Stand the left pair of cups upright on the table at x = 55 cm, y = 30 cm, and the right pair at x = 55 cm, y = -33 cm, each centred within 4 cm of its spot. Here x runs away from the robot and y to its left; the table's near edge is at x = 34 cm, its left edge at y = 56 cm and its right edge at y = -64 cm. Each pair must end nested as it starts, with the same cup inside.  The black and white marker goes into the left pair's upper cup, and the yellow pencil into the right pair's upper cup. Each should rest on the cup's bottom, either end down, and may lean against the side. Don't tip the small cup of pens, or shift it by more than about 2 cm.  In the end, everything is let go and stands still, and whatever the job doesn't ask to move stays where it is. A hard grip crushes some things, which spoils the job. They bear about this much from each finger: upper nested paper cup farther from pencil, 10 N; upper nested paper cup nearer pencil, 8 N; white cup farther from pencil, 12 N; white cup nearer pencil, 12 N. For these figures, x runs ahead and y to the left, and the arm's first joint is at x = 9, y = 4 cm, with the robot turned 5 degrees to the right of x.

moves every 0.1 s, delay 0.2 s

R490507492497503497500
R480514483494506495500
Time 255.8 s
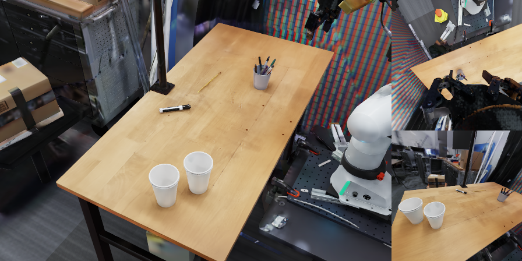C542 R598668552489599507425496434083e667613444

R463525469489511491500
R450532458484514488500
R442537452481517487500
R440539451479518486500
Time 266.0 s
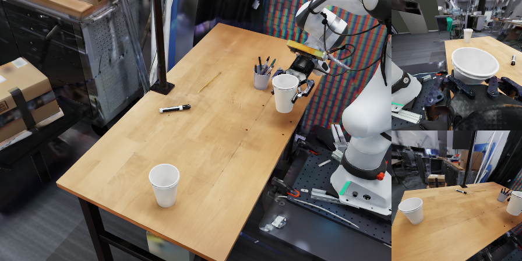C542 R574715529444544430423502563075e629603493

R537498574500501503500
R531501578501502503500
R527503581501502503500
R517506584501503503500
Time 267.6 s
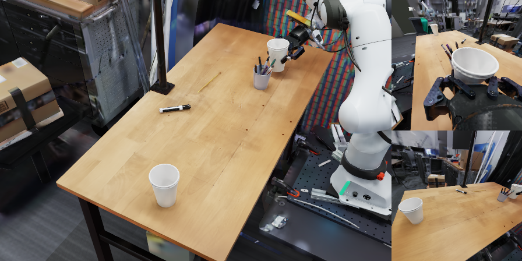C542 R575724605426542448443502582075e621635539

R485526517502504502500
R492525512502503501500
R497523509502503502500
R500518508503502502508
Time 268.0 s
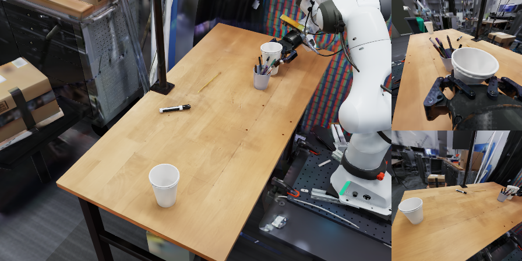C542 R570731608425542450446503584075e620640542

R501515507504502503508
R500510508505502503506
R498506508505502503500
R495504508505502502500
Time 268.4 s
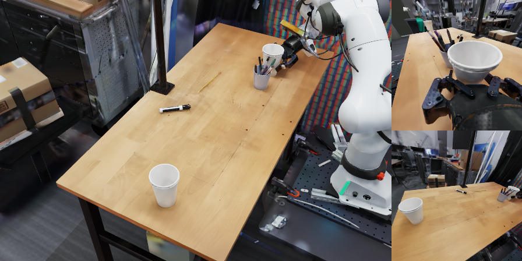C542 R572737608425542449446505584083e620643544

R494503508505502502500
R494503508505501502500
R494502508505501503500
R494502506504501502500
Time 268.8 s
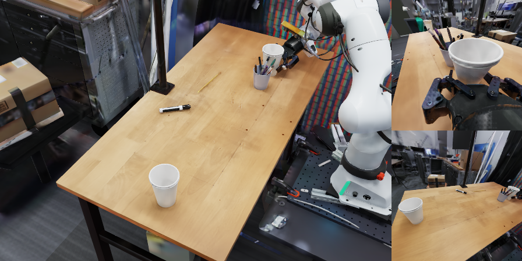C542 R573737608424542450447504584083e620643544

R495501504502501502500
R497502502
R498502500
hold
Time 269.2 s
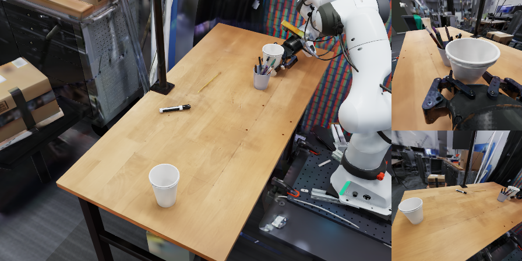C542 R571737610423542452447500585083e620643544

hold
hold
hold
hold
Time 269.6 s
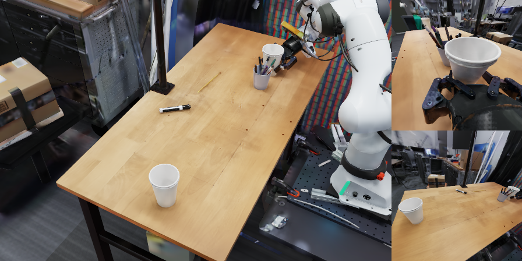C542 R571738610423542452447500585083e620644544

R508498502
R515498503
R530493510
R542489517
R546472520501497498500
R546458520501495496500
R528440515503491492500
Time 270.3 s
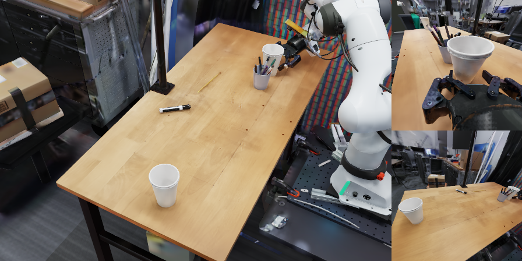C542 R577737613422543455449499586083e622644544

R511426510504489488500
R482423502505487485460
R462425495506486483460
R442444488507486482460
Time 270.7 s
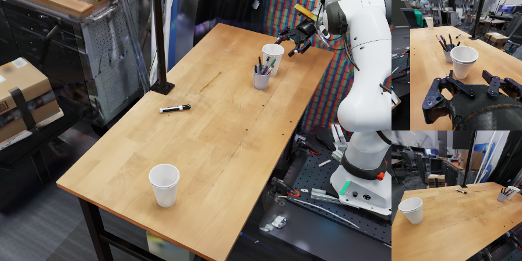C542 R585724619424546454446496584083e626643545

R431461483508487481460
R425485481508488482467
R424501482509489483477
R426516481510490484485
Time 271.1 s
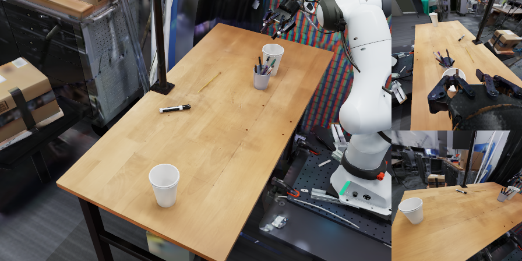C542 R565703617440562449433496574048e617635538

R429526482510491485495
R435534482511491485500
R439541482511491486500
R450545484510492487500
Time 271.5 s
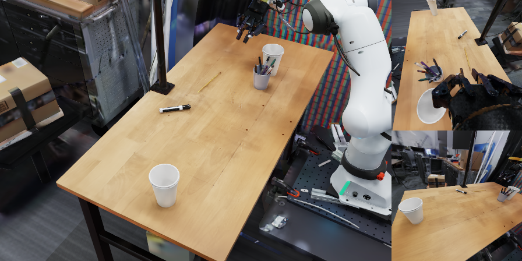C542 R539707610454574451425497566029e604634533

R459546486509493488500
R474538492507495491500
R485529496506497492500
R497516500504499494500
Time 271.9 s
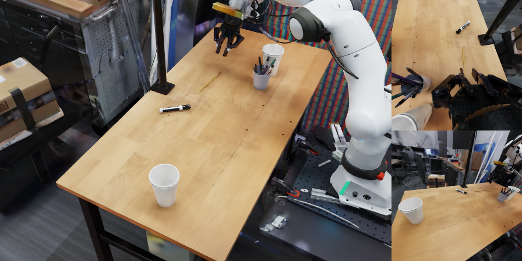C542 R520720604467583455418498558029e593637529

R504507503502500496500
R508501503501501496500
R509499503500501497500
R508499503500501497500
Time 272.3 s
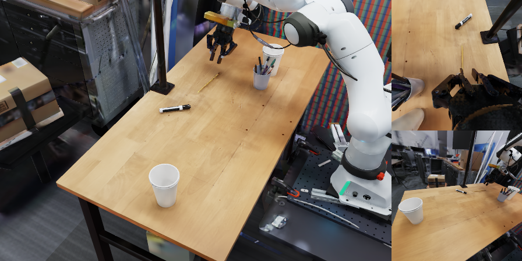C542 R516726602470586458417498555029e590639528

R508499503500501497500
R507499502
R504498501
R501497499
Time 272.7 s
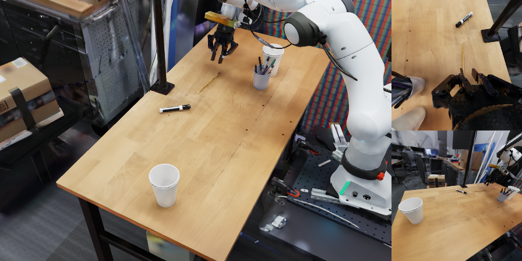C542 R517726603471586458417499556029e590639528

R499497499
R499497498
R500497499
R500498499
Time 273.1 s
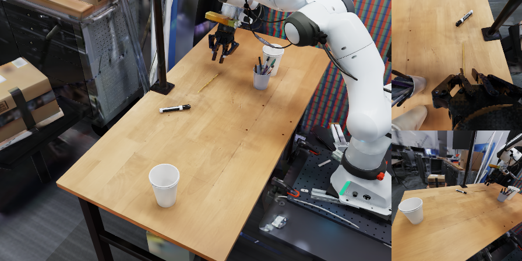C542 R518726603472587459417500556029e590639528

hold
hold
R501500498
hold
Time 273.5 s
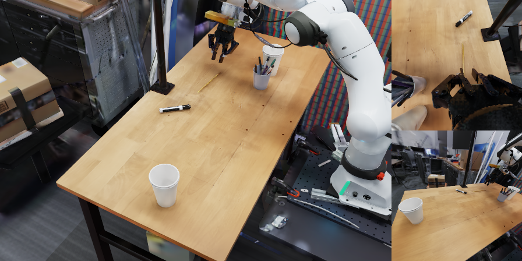C542 R518725603472587459417500556029e590639528

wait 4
R498512497
R496523494
R493539491
R491552490
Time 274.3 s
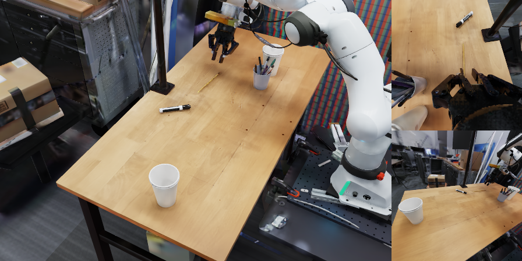C542 R518726603472586458417501556029e590639528

R491551493
R493543496
R495531500503499501500
R496523503503499502500
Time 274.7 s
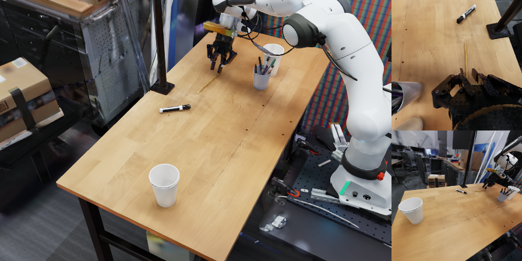C542 R517737599473586456417503556029e589641529

R496518504503499503500
R496516504503499503500
R496515504503499503500
R496514504503499503500
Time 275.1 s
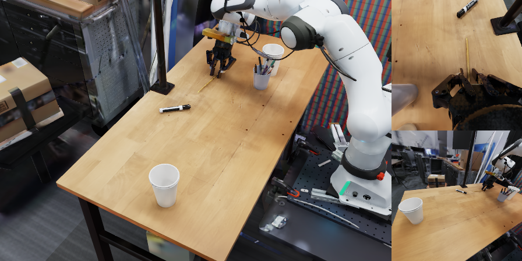C542 R516742598474586456417504556029e588643529

R496512504503499503471
R496510504503500503471
R496509503502500503474
R496509503502500502483
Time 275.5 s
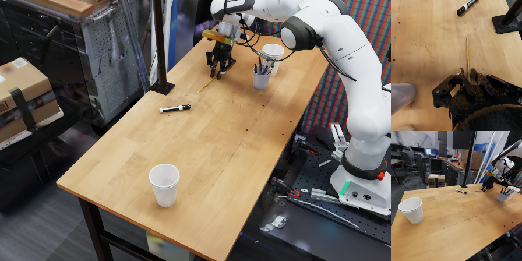C542 R516743598474586457417503556021e588643529

R497504501502500502492
R498499501501500502493
R498486500501500501493
R499473500501500500493
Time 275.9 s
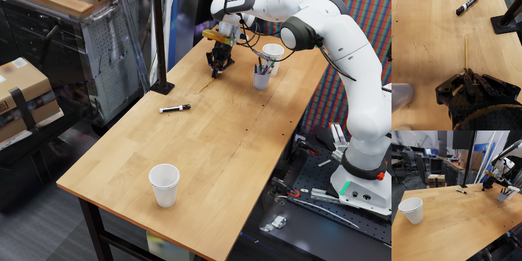C542 R516743599473586458417501556007e588643529

R499459500
R500449499
R503457498
R505469497
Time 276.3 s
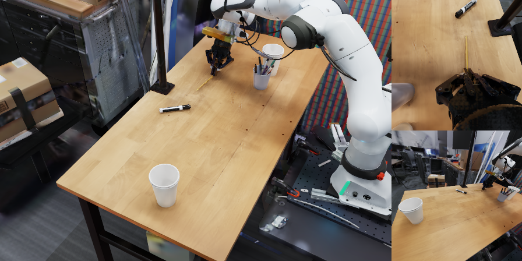C542 R514739600472587459417499555006e588642528

R506483497498501497493
R506492496498501496493
R505495496498501496493
R505495496498501496493
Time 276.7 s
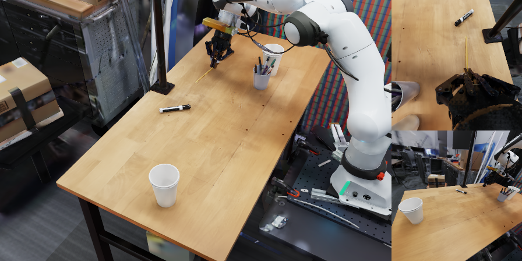C542 R514731600470586460416497555006e589638527

R505495498499501497493
R503495499
R502495500
R501496500
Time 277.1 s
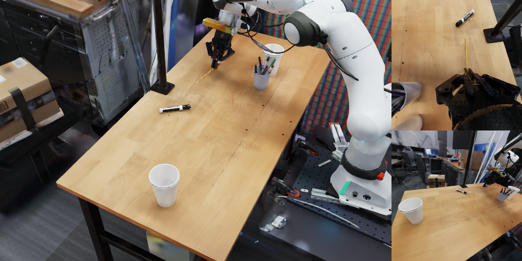C542 R515731599472586458417500556006e589638527

R500498500
hold
hold
hold
